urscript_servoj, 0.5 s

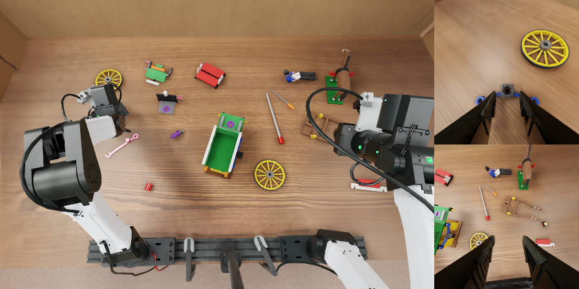R joints -7 62 62 -58 0 0, 267 -284 236, 52 -7 -85, -13 -99 0, 47. L joints 10 119 59 10 -22 -23, 450 403 22, 52 48 -71, 68 -73 0, 39. Camera 59 26 791, 32 0 -95, -2 -100 0
servoj([-0.1160, 1.0811, 1.0783, -1.0117, -0.0066, -0.0046]) # right
rq_move(126) # right
servoj([0.1818, 2.0689, 1.0275, 0.1754, -0.3807, -0.4073]) # left
rq_move(147) # left

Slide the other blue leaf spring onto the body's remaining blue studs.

rq_move(123) # right
servoj([0.1805, 2.0682, 1.0229, 0.1811, -0.3833, -0.4018]) # left
rq_move(255) # left
